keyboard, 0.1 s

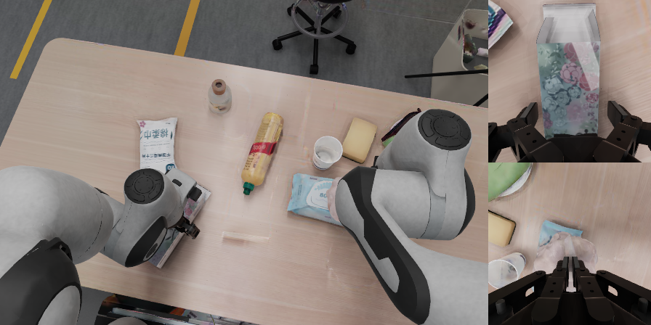R 278 805 218, 3 100 -1, -1 -1 -100, 5. L -174 984 195, 0 100 0, 84 0 -54, 85. Camera 1010, 0 94 34, 100 0 0

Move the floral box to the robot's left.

R> a1 f1 w3 x5
